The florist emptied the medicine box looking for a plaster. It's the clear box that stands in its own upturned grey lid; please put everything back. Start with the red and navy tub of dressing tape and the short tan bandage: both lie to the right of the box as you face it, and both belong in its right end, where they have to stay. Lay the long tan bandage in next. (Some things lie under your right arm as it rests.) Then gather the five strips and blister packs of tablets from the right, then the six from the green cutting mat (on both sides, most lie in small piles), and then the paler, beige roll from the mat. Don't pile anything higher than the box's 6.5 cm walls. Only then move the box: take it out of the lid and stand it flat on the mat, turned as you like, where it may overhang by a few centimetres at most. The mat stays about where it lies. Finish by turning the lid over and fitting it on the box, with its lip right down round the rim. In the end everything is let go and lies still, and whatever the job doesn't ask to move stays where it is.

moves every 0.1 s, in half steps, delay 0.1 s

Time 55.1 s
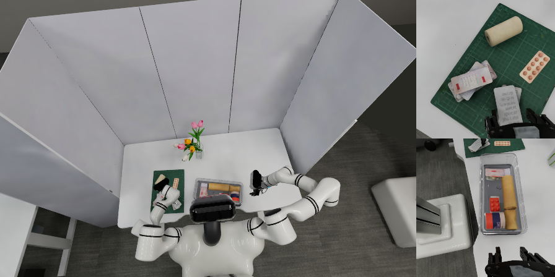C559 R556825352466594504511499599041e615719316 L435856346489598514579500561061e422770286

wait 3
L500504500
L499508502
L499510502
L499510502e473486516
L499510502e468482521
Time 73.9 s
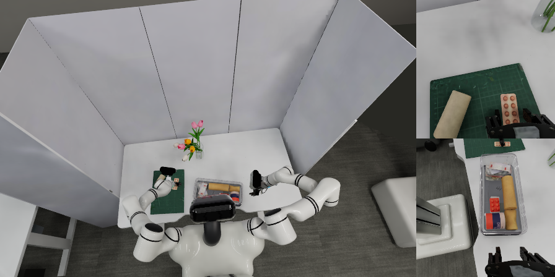C559 R555825352466594504511499599041e615719316 L434860376504593537599500488049e409753307

L503508503
L506506502
L504506501
L504506499
L504504499
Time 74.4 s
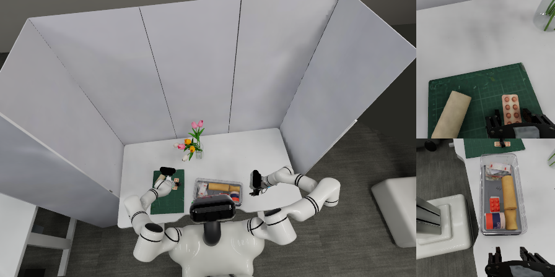C559 R555825352466594504511499599041e615719316 L434862376505593537599500488049e410754308

L504504499
L502506501
L504506501
L500500500
L500500500
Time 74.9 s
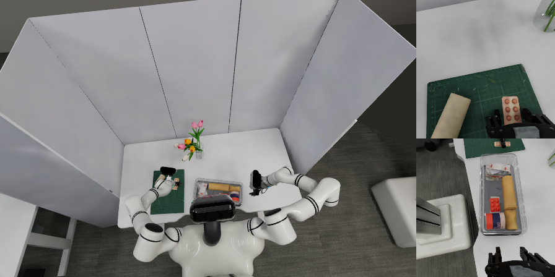C559 R555825352466594504511499599041e615719316 L434862377505592538599500488049e411754308

hold
hold
L503502499502500501488
L503502499502500501488
L503502499500502500483
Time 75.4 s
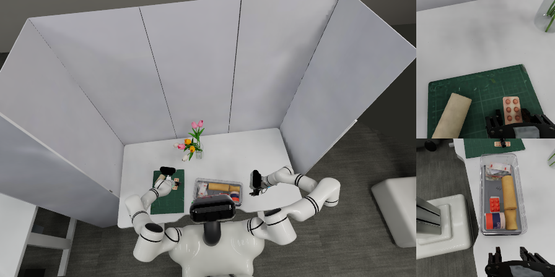C559 R555825352466594504511499599041e615719316 L434862377504592538599500488042e411754308

L501502498500500500489
L501500498500500500493
hold
L500494500
L498486499
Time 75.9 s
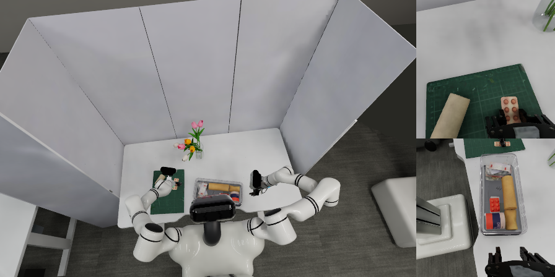C559 R555825352466594504511499599041e615719316 L434862377505592538599500487032e411754308

L497472501500500500506
L495462502
L494452504
L494450504
L492470504
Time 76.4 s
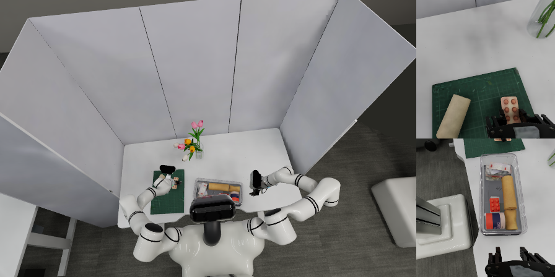C559 R555825352466594504511499599041e615719316 L435854377505593537599499487032e406750308

L494490504
L499496504
L499496504
L501496504
L501498503
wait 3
L518492496500510500500
L535486491502522501500
L561480481502542501500
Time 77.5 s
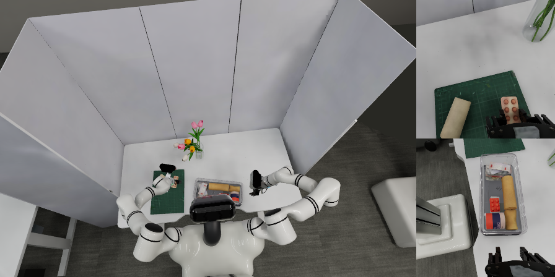C559 R555825352466594504511499599041e615719316 L437850377507592538598500482032e404748308

L579474474501554503500
L594466473501560503500
L597466470501564503500
L597466470502564501500e512484527
L597464470502564501500e519486530
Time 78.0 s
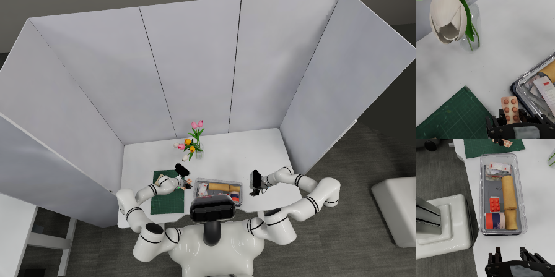C559 R555825352466594504511499599041e615719316 L459842369524592531575503434032e405742313

L599466468502562501500
L602470467501564503500
L601480465501564503500
L602488467501564503500
L598508466499560502500
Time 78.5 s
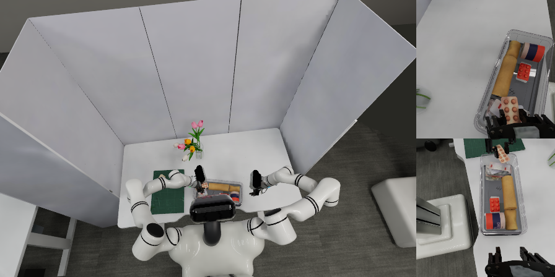C559 R555825352466594504511499599041e615719316 L485835362536592515524507403032e414739323

L596522465499558502500e587526523
L560552472497536501500e571544501
L534576482498514499500
L508582490
L506574487
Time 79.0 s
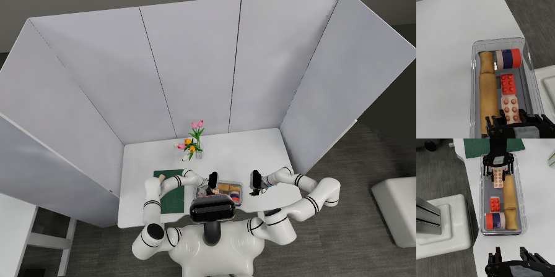C559 R555825352466594504511499599041e615719316 L500847357538593503489508401032e431746326

L504556489
L506540489
L504518495498500499514
L502506494498500499505
L500502494
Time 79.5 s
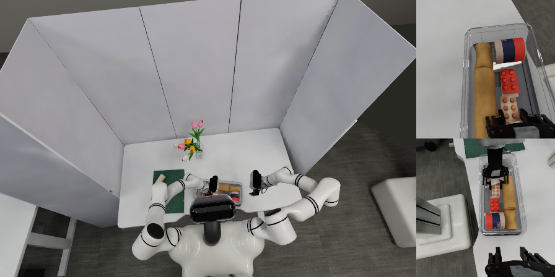C559 R555825352466594504511499599041e615719316 L501857356538592503489508401037e438752322

L499502496
L499502496
L499502496
L499502496
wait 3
L503480497
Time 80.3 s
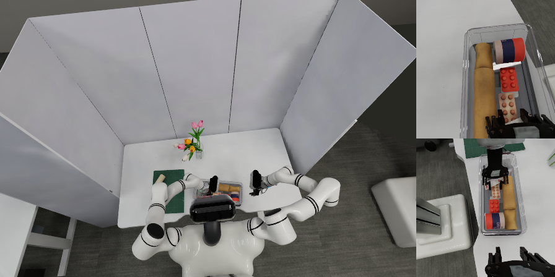C559 R555825352466594504511499599041e615719316 L501857356538592503489507401037e437751322

L508458496
L499420508502500501500
L489394513
L439424530506482506517
L393462542507462511517
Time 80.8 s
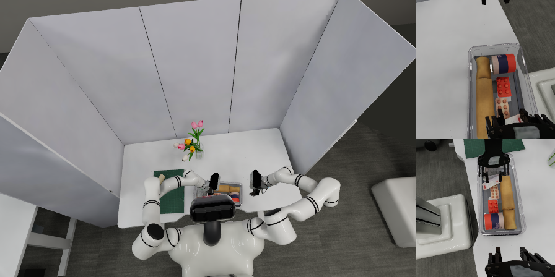C559 R555825352466594504511499599041e615719316 L501841354538592502493505400040e428744326

L366492541506454513511
L370502540507454511500
L369508538507454511500e433504456
L371506537507454511500e441508455
L369506536505452510500
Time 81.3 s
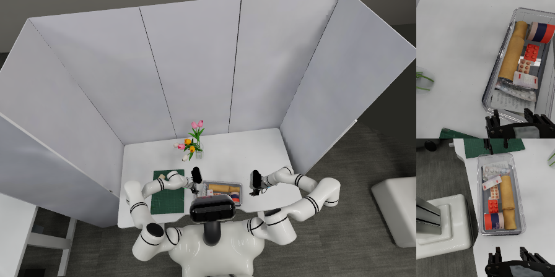C559 R555825352466594504511499599041e615719316 L469840363524595519534510407053e410739320

L371504537505452510500
L373504537505452510500
L371504537505454510500
L371504537507452511500e481510470
L372502535507452511500e488516475
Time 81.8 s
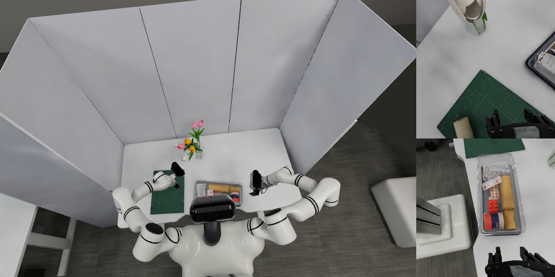C559 R555825352466594504511499599041e615719316 L436842371504596528570517431053e401739312

L383512528503456510500
L394518527504460508500
L435524522504474506500
L467530516503486503500
L494518513503494499500
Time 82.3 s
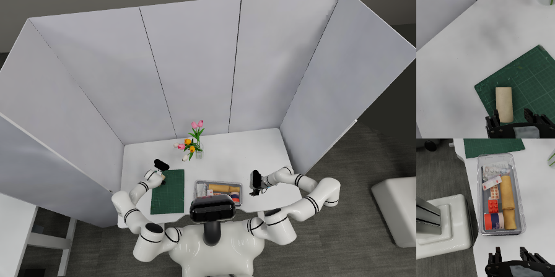C559 R555825352466594504511499599041e615719316 L410847376487595529588525459053e401743310

L501500509
L505494510
L503494510
L501496509
L501496509
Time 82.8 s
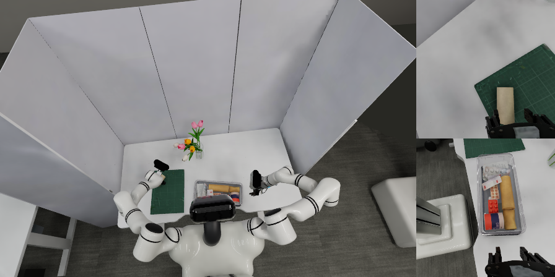C559 R555825352466594504511499599041e615719316 L409849376487595529589524461053e403744310

L500496506
L499498504
hold
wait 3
L498514506
L495528509
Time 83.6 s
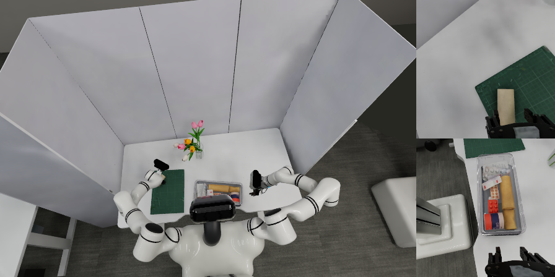C559 R555825352466594504511499599041e615719316 L409849377487595530589525461053e403745310

L501544511
L502552513500498500500
L507542511
L512530508
L507516504501500498477
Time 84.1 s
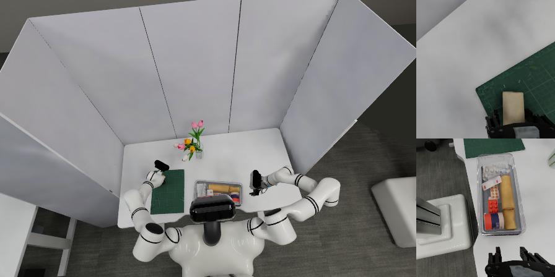C559 R555825352466594504511499599041e615719316 L407859380485594530588526461053e411749313

L506506500501500498477
L504500499501500498485
L503500499500500500492
L505480491500498500492
L508458484498500499492
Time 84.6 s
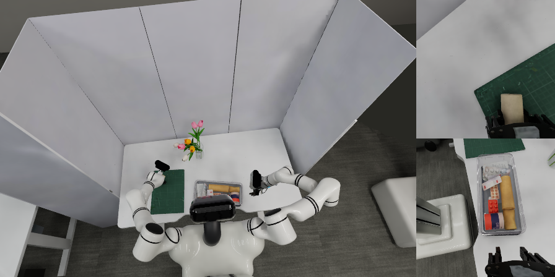C559 R555825352466594504511499599041e615719316 L408859381486594530589525462039e412750314

L498450480
L492452480
L494474487
L492494493
L498500495
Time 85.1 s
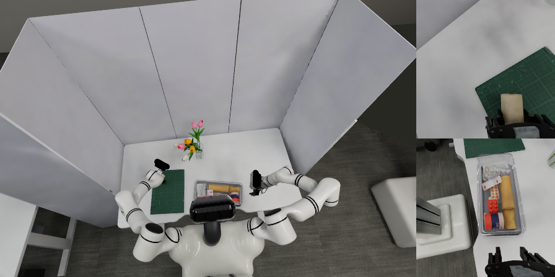C559 R555825352466594504511499599041e615719316 L410849378486595530589525461039e404745311

hold
hold
hold
L519496494500506500490
L540492488498514499490
L575486483496524499490
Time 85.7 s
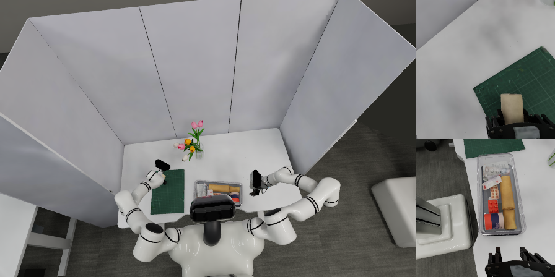C559 R555825352466594504511499599041e615719316 L412848377487595530588525458039e403744311

L596478478496532499490
L615474478497538497490
L612474475494538498490
L618474475494540498490
L625474475495540496490e533512520
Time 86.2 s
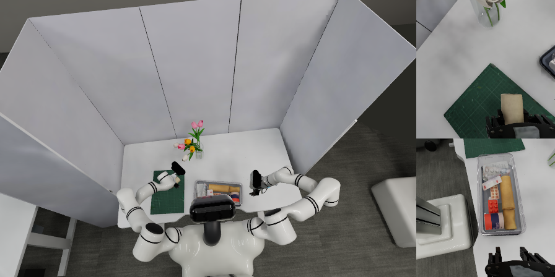C559 R555825352466594504511499599041e615719316 L439843371498596528571521433039e406743314

L624474472495540496490e541514522
L625472473495538496490
L625472473495540496490
L626474471495542496490
L626480471495540496490
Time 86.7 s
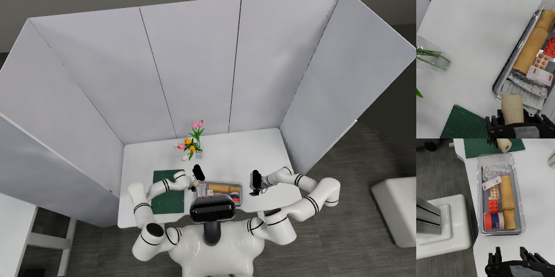C559 R555825352466594504511499599041e615719316 L470836364510597522542516411039e417744321

L627484469494540498490
L627490467494540498490e588508521
L629494468495540496490e594508515
L625506467493538496490
L623514468493538496490
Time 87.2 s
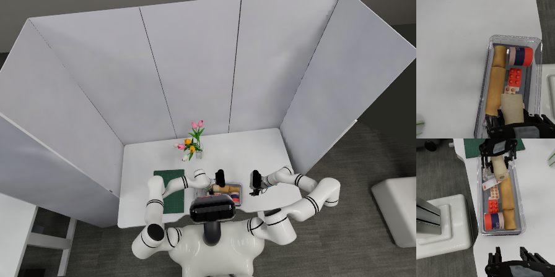C559 R555825352466594504511499599041e615719316 L501834357518598512507511401039e438744327

L582544477497524497490
L544572483499510497490
L510580491
L508572490
L505554491
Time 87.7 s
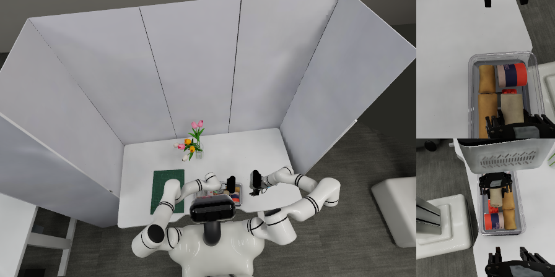C559 R555825352466594504511499599041e615719316 L515848354521598508493509401039e454748324

L506538489e522496497
L506518494499500497514e513488505
L507502498499500497507
L504498501
hold
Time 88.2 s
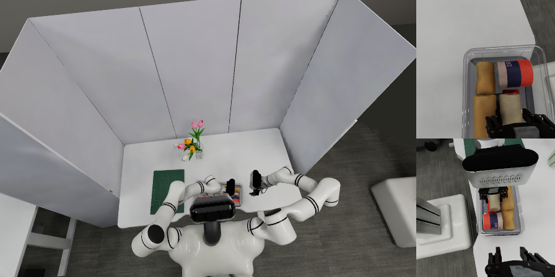C559 R555825352466594504511499599041e615719316 L515855352521597507493509401046e457749323

hold
hold
L502480501
L502462501
L492436497
L484416492499502504500
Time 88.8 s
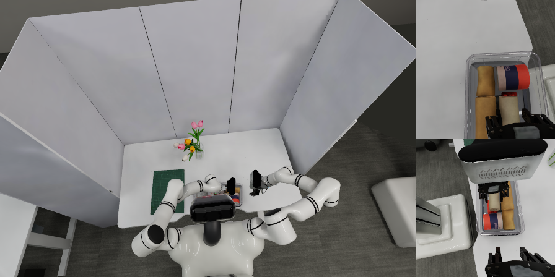C559 R555825352466594504511499599041e615719316 L517849351523597506494508401046e454747325

L460452467492502504485
L443494445489500502485
L447514446488500504490e454498504
L465512467493498502500e472494503
L486504485
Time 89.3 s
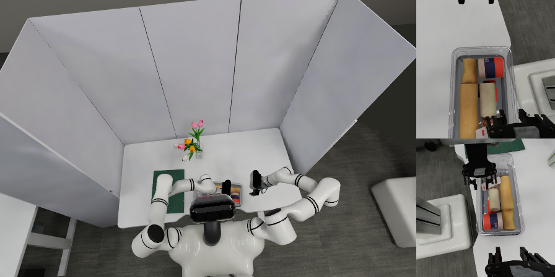C559 R555825352466594504511499599041e615719316 L508842342521598500493501400031e443742329

L494502494
hold
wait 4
L501522496500502500500
L504544495500504500500
L503548492
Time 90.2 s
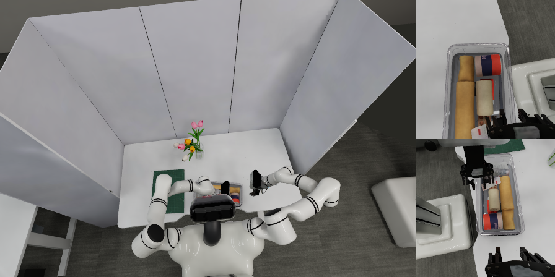C559 R555825352466594504511499599041e615719316 L506845340521598499492501400031e442743329

L504540495
L503522499500500500470
L503506499500500500470
L502500501500500500482
hold
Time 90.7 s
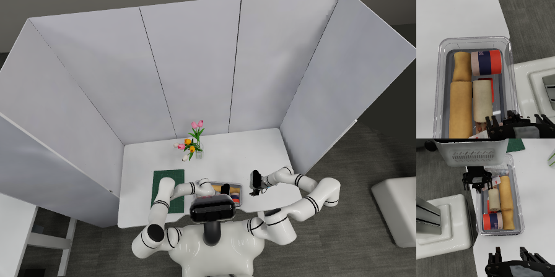C559 R555825352466594504511499599041e615719316 L507852340521598499492500400003e445747326

hold
hold
L500498500504500499498
L499494502511498499498
L499490502513498498498
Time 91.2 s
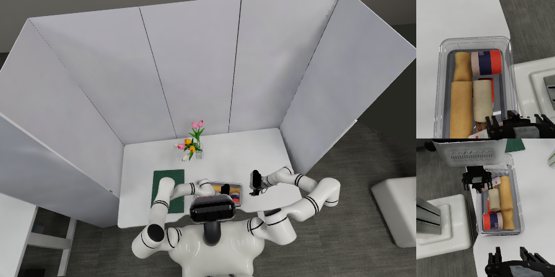C559 R555825352466594504511499599041e615719316 L507851340521598501492503400003e444746327

L499486502515498499498
L499476502511500499499
L502466505
L502476507
L502490505
